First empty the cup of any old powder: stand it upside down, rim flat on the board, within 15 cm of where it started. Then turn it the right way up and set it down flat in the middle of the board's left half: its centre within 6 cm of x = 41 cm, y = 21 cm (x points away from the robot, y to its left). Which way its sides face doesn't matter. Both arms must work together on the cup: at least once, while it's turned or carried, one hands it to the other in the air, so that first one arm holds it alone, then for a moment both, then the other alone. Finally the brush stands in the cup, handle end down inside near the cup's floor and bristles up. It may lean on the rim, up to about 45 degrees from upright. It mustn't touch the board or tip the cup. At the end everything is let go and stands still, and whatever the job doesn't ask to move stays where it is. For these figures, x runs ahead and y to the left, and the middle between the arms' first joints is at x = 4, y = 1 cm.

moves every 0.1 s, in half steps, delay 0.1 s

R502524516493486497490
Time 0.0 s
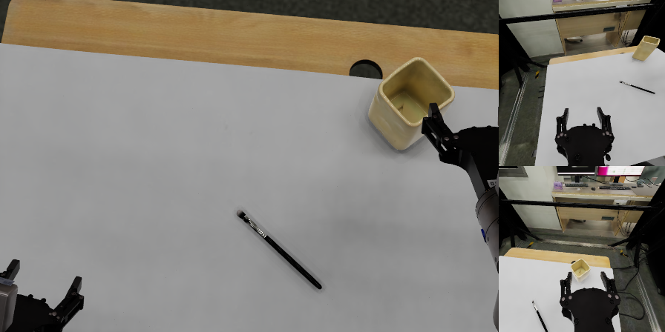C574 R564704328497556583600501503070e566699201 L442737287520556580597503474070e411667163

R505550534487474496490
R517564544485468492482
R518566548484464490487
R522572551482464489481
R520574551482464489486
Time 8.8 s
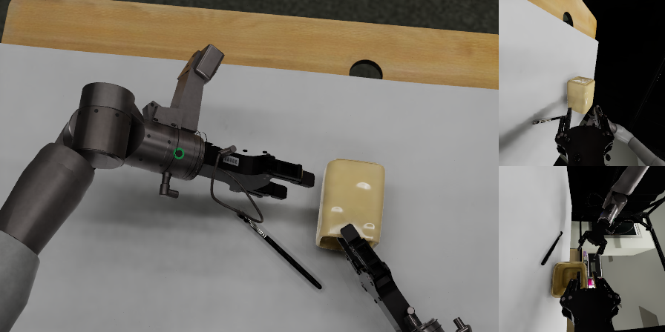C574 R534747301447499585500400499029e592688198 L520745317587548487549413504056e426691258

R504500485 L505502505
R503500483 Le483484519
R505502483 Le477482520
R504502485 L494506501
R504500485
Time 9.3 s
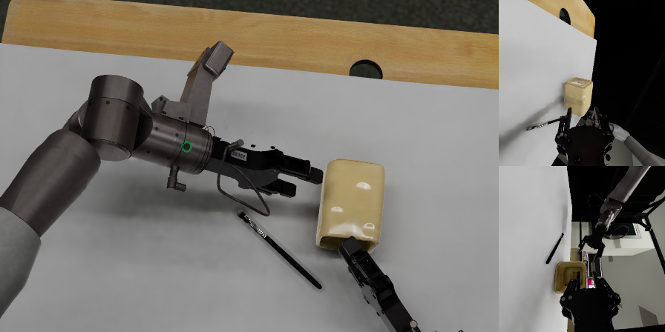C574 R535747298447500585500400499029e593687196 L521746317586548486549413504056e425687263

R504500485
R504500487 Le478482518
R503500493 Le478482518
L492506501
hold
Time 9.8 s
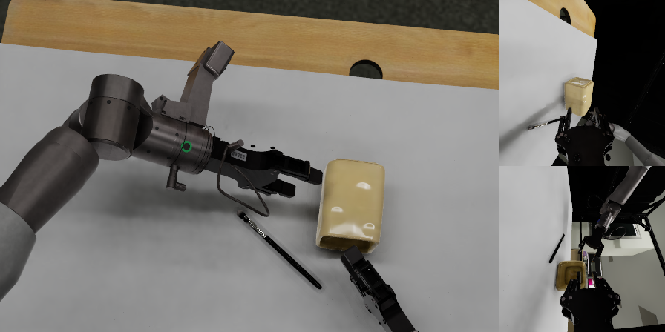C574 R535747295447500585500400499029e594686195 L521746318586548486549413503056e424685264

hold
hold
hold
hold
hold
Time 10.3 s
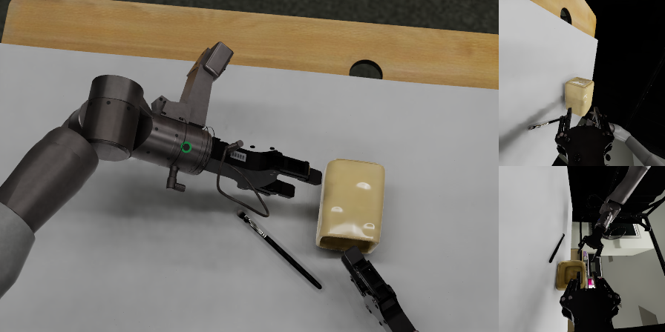C574 R535747295447500585500400499029e594686194 L521746317586548486549413504056e424685265

hold
hold
R507498503481506511500 L512510500
R513496504463512524500 L526520500500502500500
R512490500454512530506 L532526499498504502500
R512492500450512532506 L533526501498504502500e541478530
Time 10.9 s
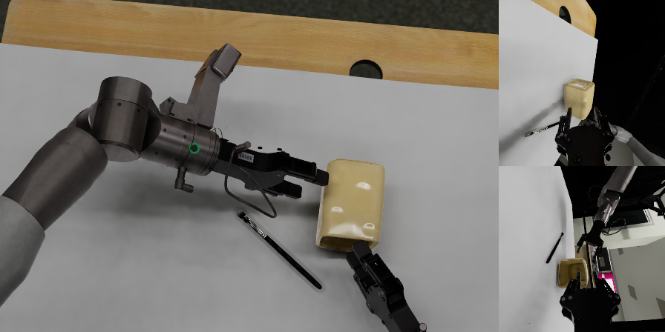C574 R538747297452510587512402518030e597683192 L524748317587548485549413503056e426684266

R510488500449514534506 L518516501e520480525
R510488500445516535500 L502510500
R509486503443516535506 L498504500
R509486505443516537500
R507484507445516537506
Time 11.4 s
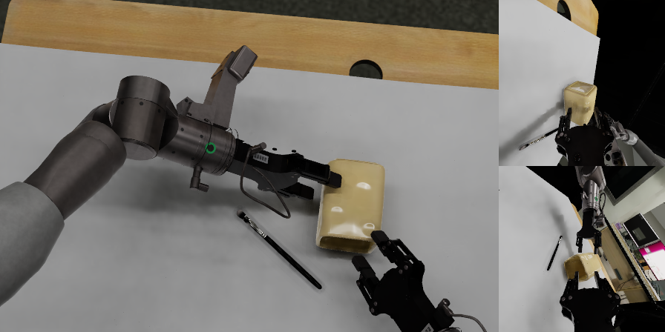C574 R541746297458541581547433558039e604674188 L528750318586548484550413503056e430682270

R508486511445516535500
R508488513445516535505 Le494488511
R509486519447516535500 Le492486513
R509488521449516534506 L494506499
R510488525449516534500
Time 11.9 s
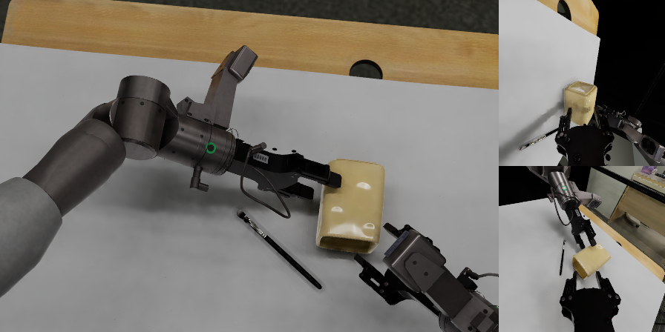C574 R543746298450565558571491570047e607672192 L528751318586549484550413503056e430680271

R510494527447518537505
R512494535445520537500
R512500537445520537500
R510500541445520537500 Le496486513
R510506539445518535500 Le494486513
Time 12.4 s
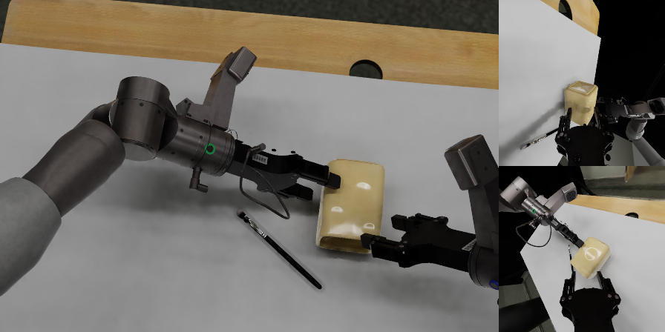C574 R546747303433568528573555541052e602679208 L528750318587547484549413504056e429680272

R511506543445518535500 L496504501
R511508545447518535500
R509510547450518532500
R511514545454516530500
R510516541456516527500e459460628
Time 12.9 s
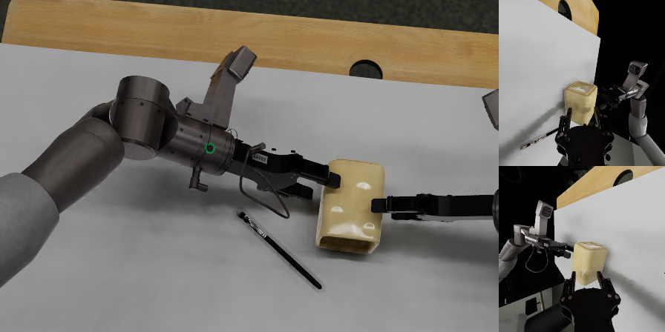C574 R548749310417555510555584501052e596681229 L527751318586549483550413503056e429679273

R508510527476510512500
R510504515494502499500 Le497490509
R501498504 Le497492509
L496504499
hold
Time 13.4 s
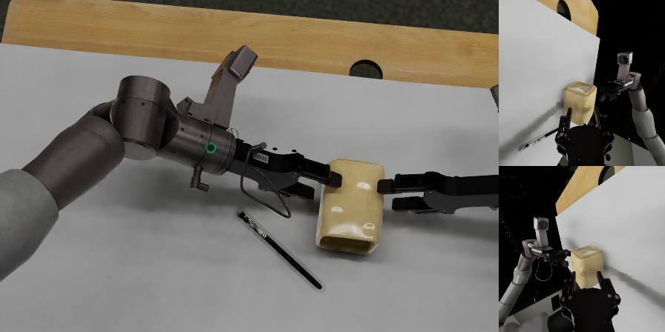C574 R549751314413548507547587484052e592677244 L528751318586548484550413503056e429677274

hold
hold
hold
hold
hold
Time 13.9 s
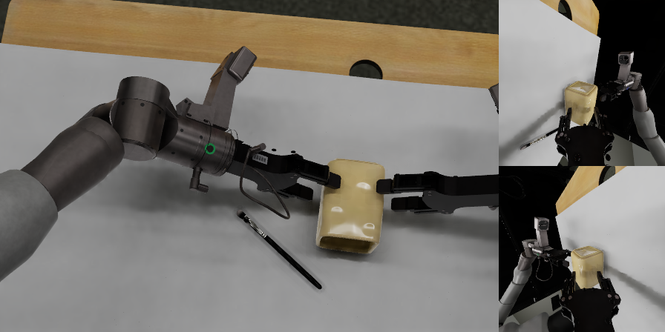C574 R549751314413548507547587484052e591677244 L527751317586549484550413503056e429677274

hold
R492500501 L508498501
R486500502 L514498500500502498500
R482500503 L518500499
R488500502 L510502498
R488500502 L510502496
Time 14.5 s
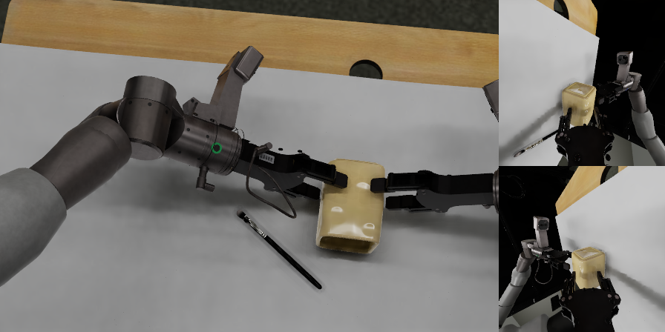C574 R547751315413548507547587485052e591677243 L530751318586548483549413503056e431677274

R488500502500502500500e509498493 L512502498
R486500500e511496494 L512500498e511490508
R491502495 L512500496e509490509
R491500495 L509500494
R491500495 L510498496
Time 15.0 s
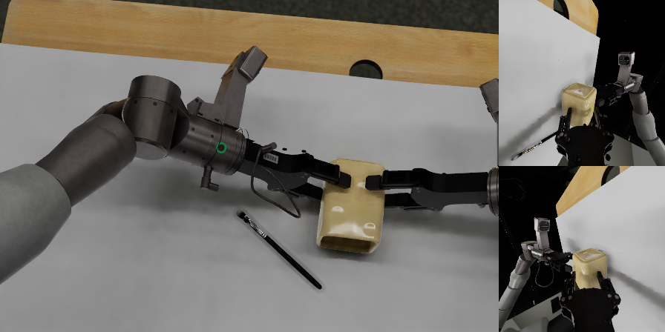C574 R546751316413549508547587484052e592677243 L531751318586548483549413503056e432676275

R491500497 L510498496
R491500497 L509498494
R491500497 L509498494
R491500497 L509498494
R491500497 L509498494
R491500497 L509498494
R491500497 L509498494
R491500497 L509498494
R491500497 L509498494
R491500497 L509498494
R491500497 L509498494
R491492497 L509490494
R491484497 L509482494
R491474493516498499500 L509470493515502496500
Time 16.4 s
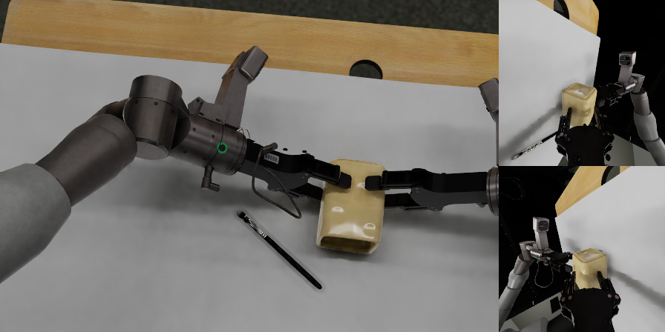C574 R545751315413550508548586484053e593677241 L531751317585549483550414503056e431676275

R493466493534498499500 L509462493533502493500
R494468489538498498500 L510462484537502492500
R496474486536498498500e541492439 L511466482535502490500
R496478488536498498500e536488448 L511472482535502490500
R496482486536498496500 L513476482535502492500
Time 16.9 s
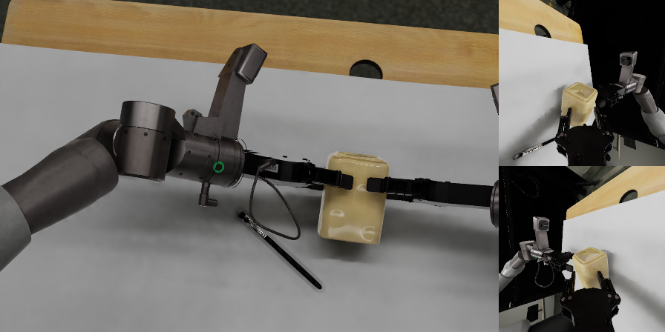C574 R545744315415548522551585511053e601677228 L531745318587549498548415477056e418676272

R496484488536498496500 L513480482535502492500
R496486490536498496500 L514480484537502492500
R496488490538498498500 L512486484535502492500
R496490490538496498500 L514488484535502492500
R497496492536496498500 L514494484535502492500e494522475
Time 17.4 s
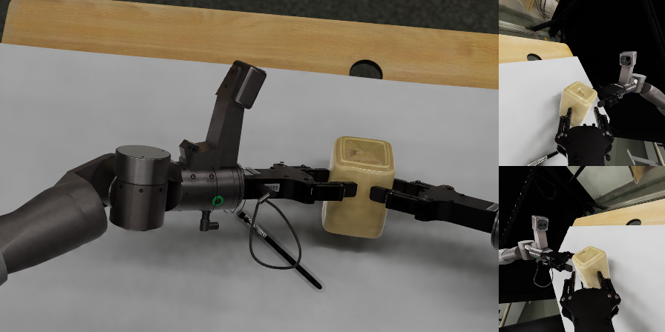C574 R546742314417542538555573540053e605676218 L532741317589543515544427448056e411678268

R497496494536498498500 L514496486535502492500e498524474
R499500494536498496500 L514498486535500490500
R497502496536498496500 L514500488535500492500
R497508496536498498500 L514508486534502495500
R497510496536498498500 L514510488536502494500
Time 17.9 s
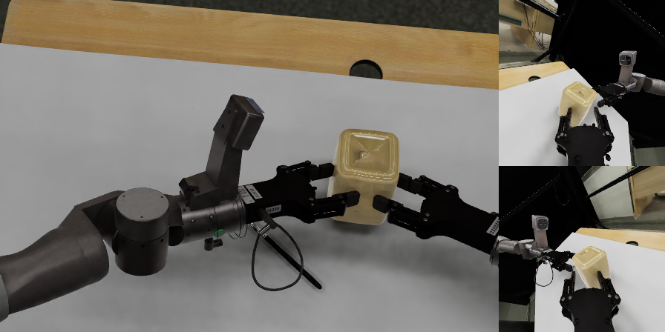C574 R548742314418530549557552563053e604678213 L533741316591531529542447426056e410682263

R497514496536498498500 L512514488536502494500
R497514496536498498500 L512516488536502494500
R496518499536500496500 L512520488536502494500
R496522499536500496500 L512524488536500494500e543532475
R494526499534498499500 L510530488536500494500e552534472
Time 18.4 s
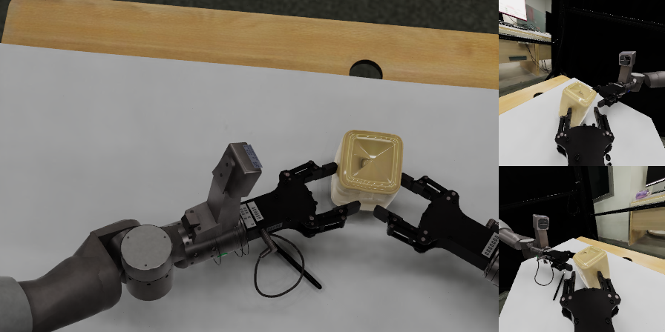C574 R549746314419515556558525578053e597685215 L534745316592515537540474412056e417687259

R494526501532498497500 L508530489531500493500
R492518503522500499500 L509522491520500497500
R495512505508500501500 L511516490506502499500
R494512501 L510514488
R496508501 L508510489
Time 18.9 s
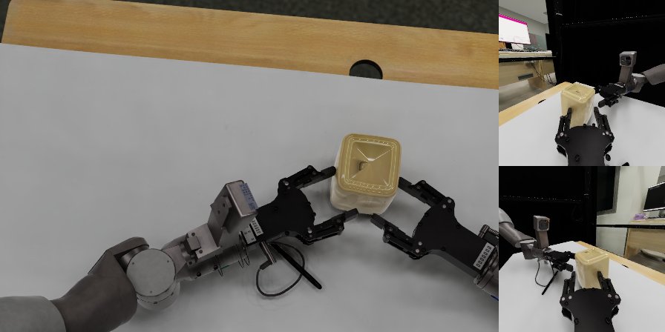C574 R549750314419505558558508581053e587690222 L534750316592504540540491409056e426692255

R495504497 L504508489
R499502496 L500506490
R503502495 L496506490
R510502496 L493504491
R514500500 L487504496
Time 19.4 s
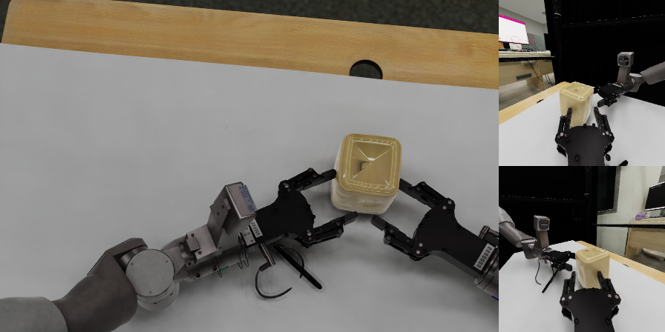C574 R549751313418506557557508582053e586690224 L534751314592504539539490408056e426692255

R514498502 L488504498
R509498503e511494504 L492504499
R504498501e511494502
hold
hold
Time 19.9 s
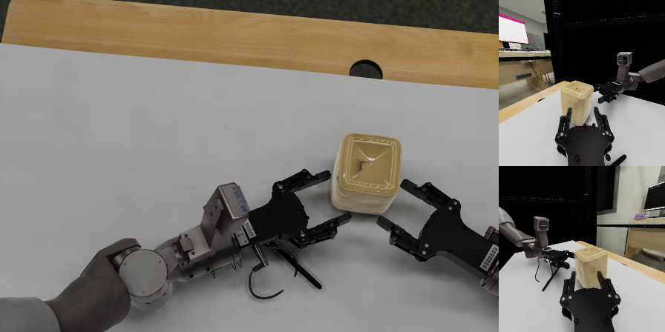C574 R551751313418505557557508582053e587689225 L532751314592504538538490408056e425692255

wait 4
R499500508500504500500 L501500508500502500500
R498500512500508500500 L504502515500506500500
R495502509500506500500 L505498519502506500500
R490502504 L509494517
R489502506498502500500 L512496510502502500500
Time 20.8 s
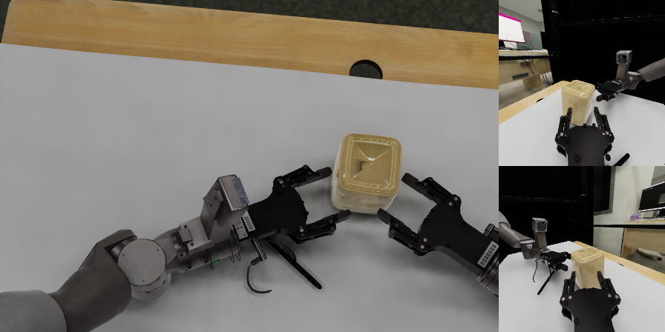C574 R551751315421505561561508579053e587689224 L532752316593505535536490407056e428692256

R486500502 L515496506
R488500500 L513496504
R490502500 L511496502
R490502500 L510496500
R491502497 L510496500
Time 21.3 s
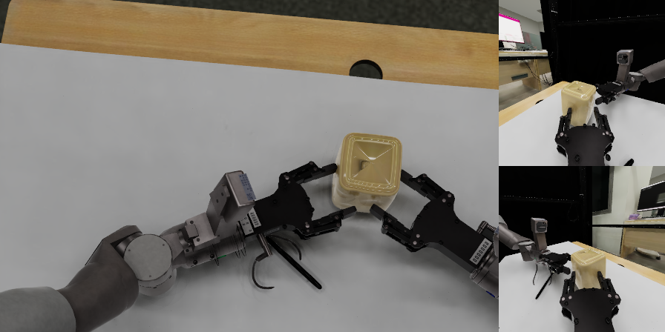C574 R549751317422506562562508578053e588690223 L534752317594504535535490407056e430692257

R491502495 L508496499
R491502495 L508496497
R491502495 L508494497
R491502495 L508494497
R493502495 L508496497
R493502495 L508496497
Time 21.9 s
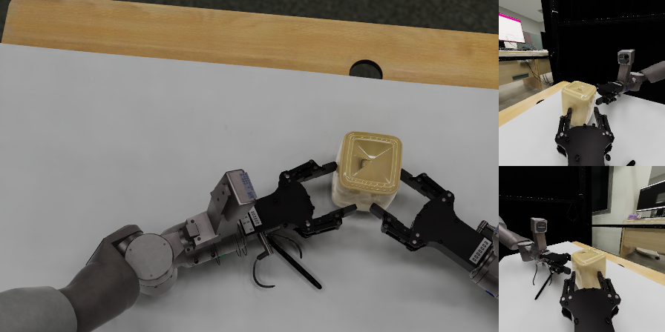C574 R549751317422506562562508578053e588690223 L534752318593505535536490407056e431692257

R493502495 L508496497
R493502497 L507496495
R493502497 L507496495
R493502497 L507496495
R493502497 L505496495
R493502497 L505496495
R491494497 L507488495
R491486497 L509480494
R491474497484498502500 L509470494484502502500
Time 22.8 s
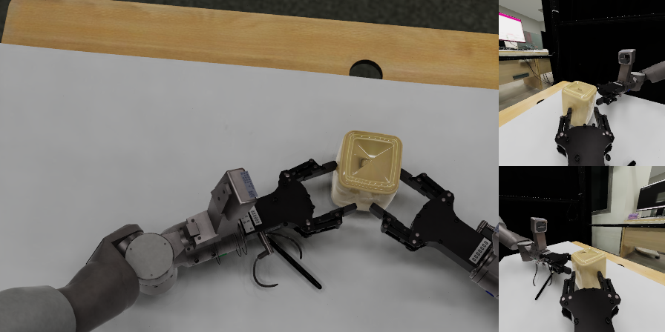C574 R549750317422506562563509577054e590688221 L534751318593505536536490407056e428691257

R491468497470496505500 L508464497468502503500
R489464496466496505500 L507456495465502499500
R489466496464496506500 L505458495466502501500
R487468494467496507500 L505462493464502502500
R487470496467496507500 L505462495464500500500
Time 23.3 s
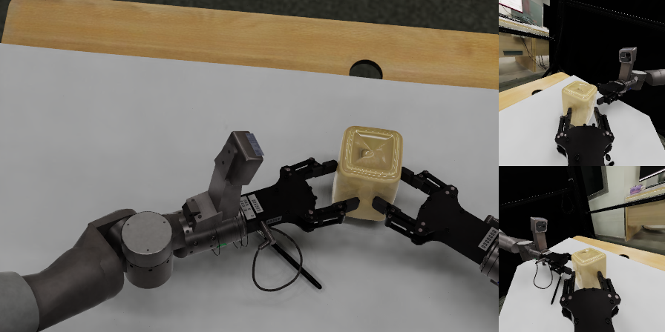C574 R549745317421522558562534571054e600682215 L534747318592520532538465414056e417687260

R487476496465496508500 L503468493466500501500
R488476498466498505500 L503470493466500501500
R486478498466498505500 L503472495465500499500e488496500
R486480498467498507500 L503474495465500499500e494498499
R486484498467498507500 L503478495464500500500
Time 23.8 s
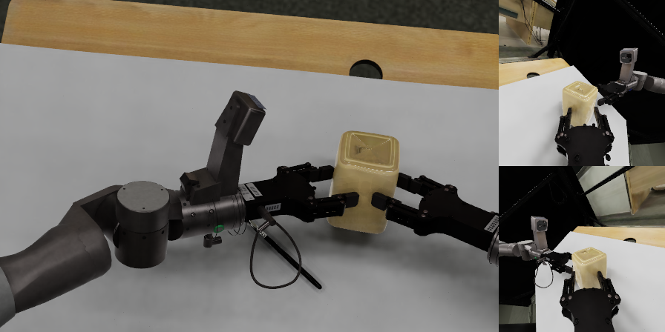C574 R547742315419538546559561553054e606675216 L533743316591535523541437434056e411684261

R486486498465498508500 L503482495464500502500
R486488502465498508500 L502482500464500502500
R486490502467498509500 L502484502464498502500
R487494506465500510500 L503490504466498501500
R487498506465500508500 L505494503465498499500
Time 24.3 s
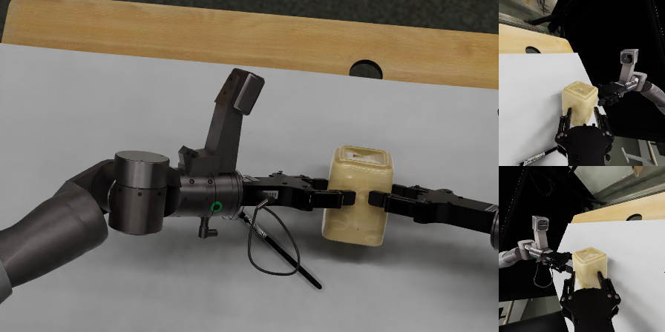C574 R546743313417546532555577532054e606674221 L531743314589545510544421457056e412682263

R487502508465500508500e476514540 L503498508464498502500e528506508
R487504508465500510500e471512547 L505500507464498502500e534506509
R488504514465500510500 L506502511464496500500
R488508514465500510500 L506508511462496502500
R489512518465500510500 L507512517462496502500
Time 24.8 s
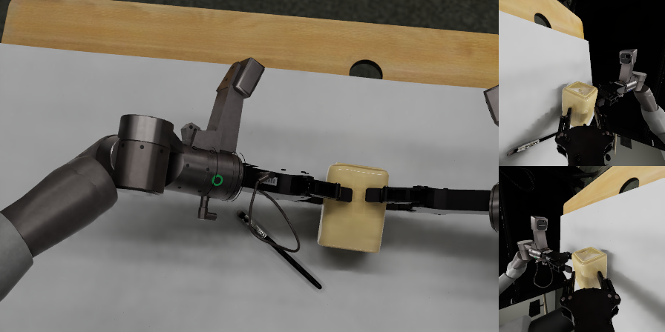C574 R545747312415551514552586503054e601676232 L530747314587549494548413487056e419683266

R491516518465500508500 L507516517464496502500
R491512518481500505500 L507512517480496499500
R490506516 L508506513
R491498509 L507500505
R488496504 L502500502
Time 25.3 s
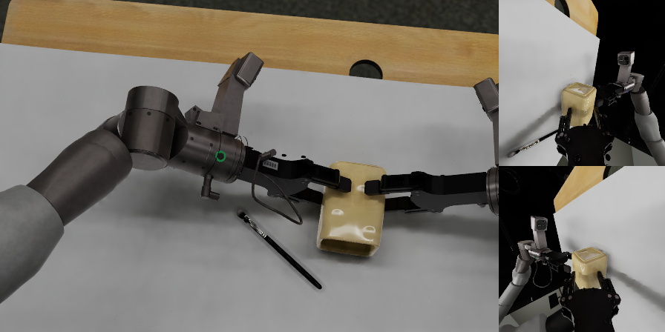C574 R546752314414550504549586486054e593674245 L531751316586548486549413505056e429681270

R494494503e506488509 L496500501
R500494502e506484511 L490500502
R518494499 L476500502e479490507
R535494503 L462500504e469488507
R533498489507516505500 L451500500515508506500
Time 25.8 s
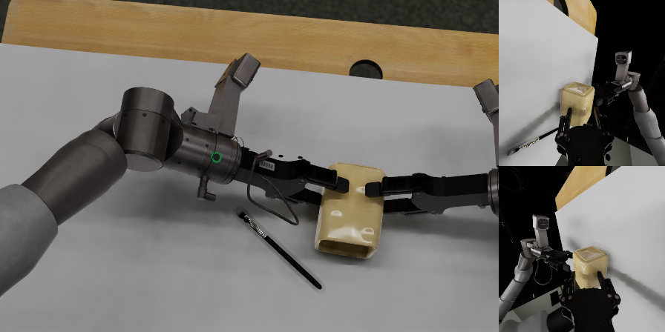C574 R546751313412548503547587487054e594673245 L529750316587547486548412505056e426680271

R520498471512530510500 L454494491528514510500
R515500451510532513492 L461486486532518507494
R512500449510530513492 L461486484533518507494
R507500452510530513492e537496403 L459486486533516507494
R509504452510532513495e529490412 L459484484532516507500
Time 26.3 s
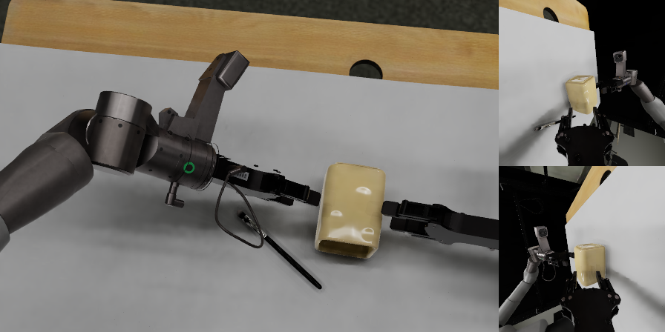C574 R549749307412537529535593486046e604675224 L520747312582555487551418476050e413676270

R505506455510530513493 L459484484532516509500
R503506457510530513495 L461486484532518509500
R499502466510532513494 L461486486532518507495
R497502468508532513500 L461486486532516507495
R492502473510530513500 L459486486532516507495
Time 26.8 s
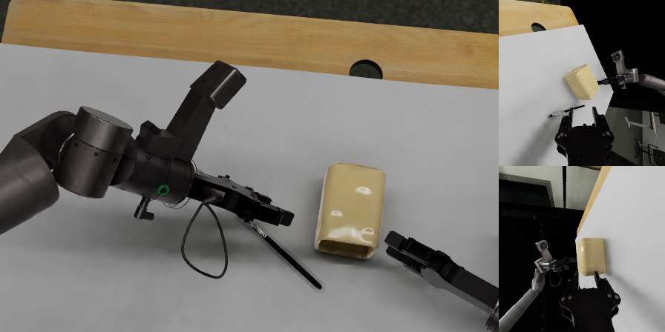C574 R549749298421522557519598489037e607675206 L511743307577564491549433444045e401671268

R489502480510532513500 L461484484533516507500
R492502489505518507500 L474490492519508505500
R489502494503516508500 L476494492515508504500
R493496505507522507500 L471494496519510505500
R485500496507520509500 L471492494519508505500
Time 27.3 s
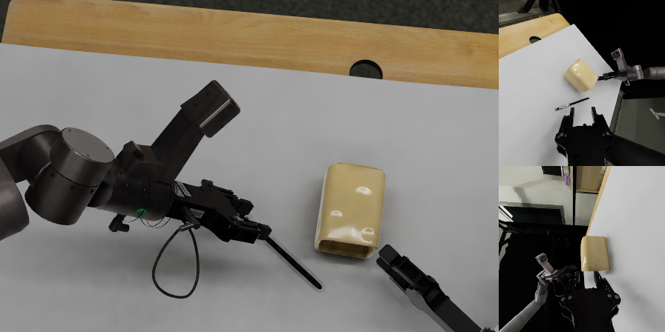C574 R545749295433511573509599494035e603678197 L505740304573568497544450425042e393666265

R496500501505512505500 L484496499511504504500
R499502504503510504500 L484498499509504503495
R500500510503512504500 L482498501513504504495e486498486
R493502507503512504500 L480496499513504504500e483498484
R495502507505514503500e473518484 L483498495511504502500
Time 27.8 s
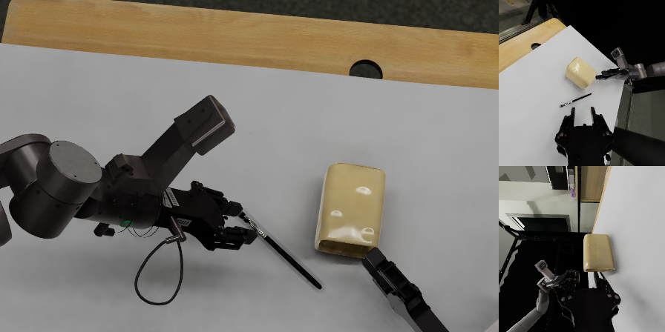C574 R541749295441504581503600498035e598682194 L501738302571571501539462416038e388664263

R495500507505514505500e471520484 L481498497511504502500
R499502506503512504500 L483500497509504503500
R505504505500506500500 L488502500
R509504505 L492502503
R509502505 L493502507
